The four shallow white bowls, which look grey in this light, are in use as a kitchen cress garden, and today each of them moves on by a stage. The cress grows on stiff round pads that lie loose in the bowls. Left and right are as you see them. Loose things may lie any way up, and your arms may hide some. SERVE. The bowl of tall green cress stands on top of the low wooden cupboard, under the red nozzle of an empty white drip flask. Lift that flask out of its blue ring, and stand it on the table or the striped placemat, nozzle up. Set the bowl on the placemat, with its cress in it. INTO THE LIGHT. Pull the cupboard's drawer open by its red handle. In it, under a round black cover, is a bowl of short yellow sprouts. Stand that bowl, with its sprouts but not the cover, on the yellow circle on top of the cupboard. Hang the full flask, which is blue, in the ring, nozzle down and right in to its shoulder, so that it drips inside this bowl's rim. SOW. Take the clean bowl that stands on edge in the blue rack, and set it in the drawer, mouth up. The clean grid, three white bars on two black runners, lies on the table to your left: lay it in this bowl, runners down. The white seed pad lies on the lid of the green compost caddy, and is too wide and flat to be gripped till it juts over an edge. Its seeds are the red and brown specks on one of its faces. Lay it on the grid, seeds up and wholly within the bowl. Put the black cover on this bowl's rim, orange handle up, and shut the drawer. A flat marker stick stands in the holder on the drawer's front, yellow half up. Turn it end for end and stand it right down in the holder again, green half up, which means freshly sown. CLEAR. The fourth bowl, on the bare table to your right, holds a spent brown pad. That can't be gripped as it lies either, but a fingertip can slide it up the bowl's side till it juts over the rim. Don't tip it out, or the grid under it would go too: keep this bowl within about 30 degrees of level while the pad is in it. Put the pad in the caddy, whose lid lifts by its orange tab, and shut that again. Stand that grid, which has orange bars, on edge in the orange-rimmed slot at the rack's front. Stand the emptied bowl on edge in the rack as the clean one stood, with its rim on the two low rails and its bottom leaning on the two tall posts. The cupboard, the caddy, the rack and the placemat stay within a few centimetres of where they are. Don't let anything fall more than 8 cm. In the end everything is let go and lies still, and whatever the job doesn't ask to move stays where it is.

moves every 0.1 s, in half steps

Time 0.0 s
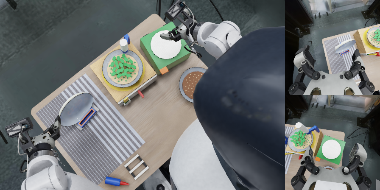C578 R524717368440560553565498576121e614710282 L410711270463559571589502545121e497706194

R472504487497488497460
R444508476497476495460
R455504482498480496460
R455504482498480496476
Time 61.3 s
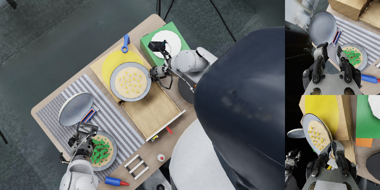C578 R505754325441581502579557524005e608711280 L440741265483570569589541480027e487684152

R479496524 L445490527502490510500
R478496526 L436488532502490510500
R483494520e475502502 L456492523502494507500
R487494512e477502496 L463492519502496507500
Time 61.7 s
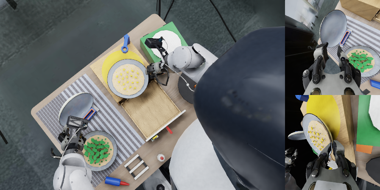C578 R503754329441581502579557525005e604711282 L430739269476568569588546485027e484687157

R489494509 L467494517502496504500
R491496508 L467492517502494504500
R494496508 L473494514502494504500
R494494508 L480498512
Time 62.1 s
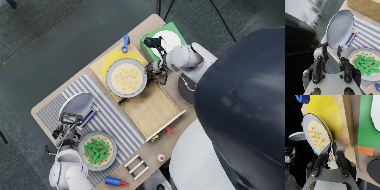C578 R501754330441581502578557524005e602711282 L424738272471567569587549489027e482689161

R496494507 L482498509500498503500
R495494506 L485498508
R495496506 L486498507500498503500
R495494506 L486498507
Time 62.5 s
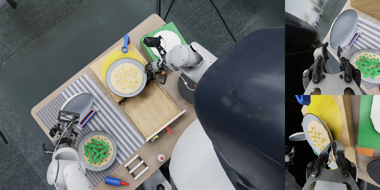C578 R501754330441581502578557524005e602711282 L421737274470566569586550490027e480690162

R495494506 L486500507500496503500
R496494505 L490500505
R496494505e491500492 L497500503
R497494503e491500492
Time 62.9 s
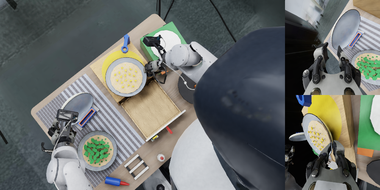C578 R500754331441581503578557525005e601711282 L420737274468565568585551491027e480690164

R497496503
hold
R499496502
R499496502
R499496502
R499496502
R499496502
R499496502
R499496502
R499496502
hold
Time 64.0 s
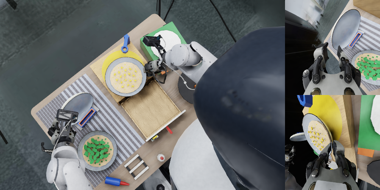C578 R500753331440580503578557524005e600711282 L420737274468565568585551491027e480690164

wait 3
R493502523
R486504541
R489504538501500498496
R492504530
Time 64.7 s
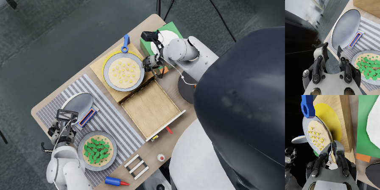C578 R498754336441580503578557524005e597711286 L420737274468565568585551491027e480690164

R492506528
R494506529
R496504523
R499504517
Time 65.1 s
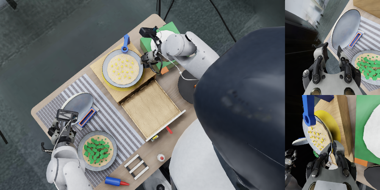C578 R497754341441581503578557524005e595711289 L420737274468565568585551491027e480690164

R498506512501500498496
R499508510
R499512507
R500516503
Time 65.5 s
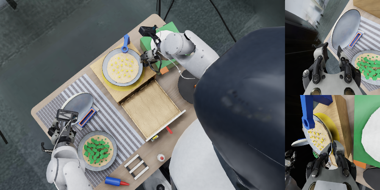C578 R496756343441581503579556525005e594710290 L420737274468565568585551491027e480690164

R502516501
R500510500
R501506498
hold
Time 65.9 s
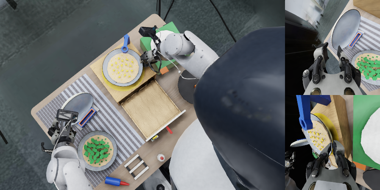C578 R496757343441581503579556525005e594710290 L420737274468565568585551491027e480690164

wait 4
R501502498498500499522 L489518519
R501502498498500499523 L480534538501502498500
R500502500498500499518 L487524531
R514486499 L489518525
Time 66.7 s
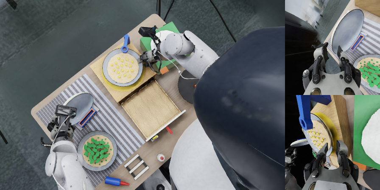C578 R496757342441581502579557525026e594710290 L417742279469566569586551491027e478692169

R525472498 L491520523
R530468502 L491520523
R520486504 L493510515
R517490504 L496502507500500500473
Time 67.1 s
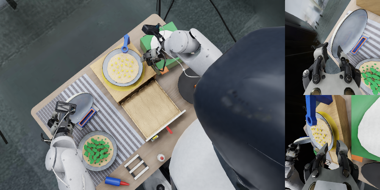C578 R500751342441581502578557525026e597710290 L416745283469566569586551491021e477694173

R520488501 L499498502500500500473
R519486503 L500498500500500500485
R516490503
R514492502e520498514
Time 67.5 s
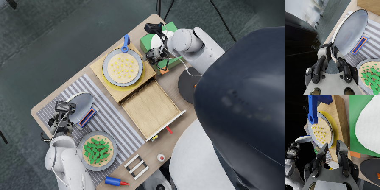C578 R502748342441581502578557524026e599710290 L415745283469566569586551491004e476694173

R514494502e521498515
R514494502
R513494500
R508496499
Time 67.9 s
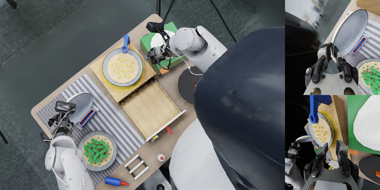C578 R504746342441581502579557525026e602710292 L415745283469566569586551491004e476694173

R506502500
R506504500
R506504500
R504502501
R504502501
R504502501
R504502501
R504504501
R504504501
R503504500
R503504500
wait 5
L496462505
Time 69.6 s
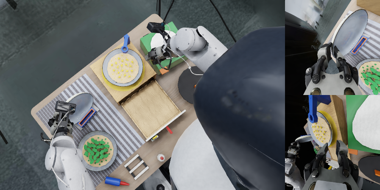C578 R505747342441581503579556524026e603710292 L416744283469566568586550490004e476694173

L494424508500498497497
L498426509501496496497
L505454504501494496497
L526484494499488486497
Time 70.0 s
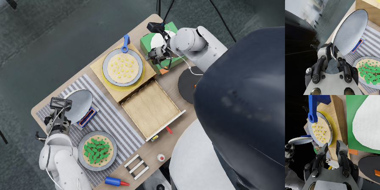C578 R505747342441581503579556524026e603710292 L417734283470569566589546493004e477694174

L544494488498484477497
L558500484495482472497
L564502481495480469497
L567502483496478468497
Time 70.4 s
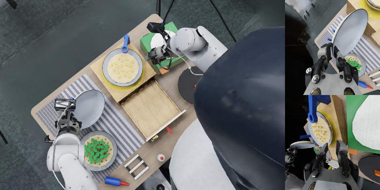C578 R505747342441581503579556524026e603710292 L430735279477577560596526504004e483698175

L568502482496478468497
L568502482496480468497
L568504482496480468497
L567506483493480468497
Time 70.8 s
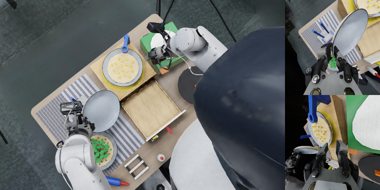C578 R505747342441581503579556524026e603710292 L442735276486583555598506516004e490700176

L570506483493480468497
L570506486496478468497e509496487
L571510487494478466497e500492479
L570516489492482469497
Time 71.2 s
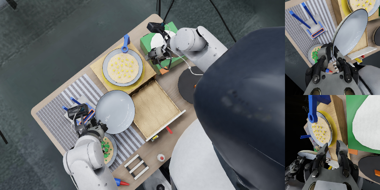C578 R505747342441581503579556524026e603710292 L458737272500587549592482534004e493700174

L573518494493482468497
L545512499497488479497e492492485
L543514502497488482497e482488482
L552522500494484476497
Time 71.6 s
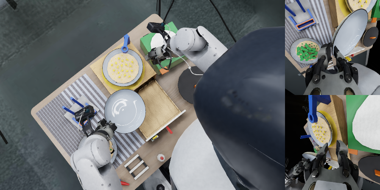C578 R505747342441581503579556524026e603710292 L469740272509588547584468545004e494700173

L550518503497490479497
L547520506496490480497e492496494
L556528508494484474497e490496494
L547524506494490479497
